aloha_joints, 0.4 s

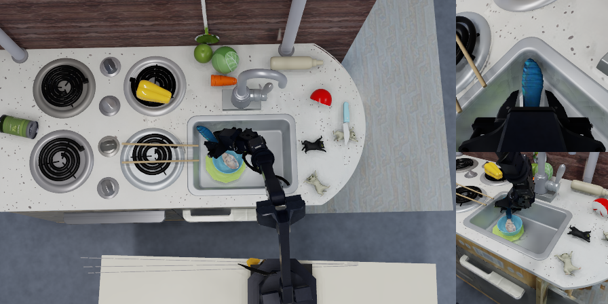R joints 9 36 20 77 38 -100, 357 152 -17, 24 64 -73, 73 -62 -30, 31. Camera 75 113 1321, 19 0 -98, -1 -100 -1
[0.162, 0.622, 0.353, 1.350, 0.669, -1.745, 0.55]

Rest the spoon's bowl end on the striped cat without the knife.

[0.163, 0.620, 0.351, 1.347, 0.666, -1.742, 0.31]
